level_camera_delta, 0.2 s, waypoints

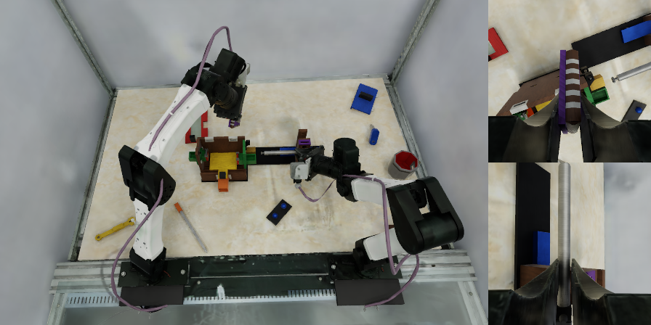R 135 858 537, -79 34 51, 1 -83 56, 13. L -56 737 595, 23 85 47, 94 -7 -33, 16. Camera 963, -3 86 51, 100 4 0

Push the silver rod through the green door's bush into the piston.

R495500502499502500487 L500500500500500500484
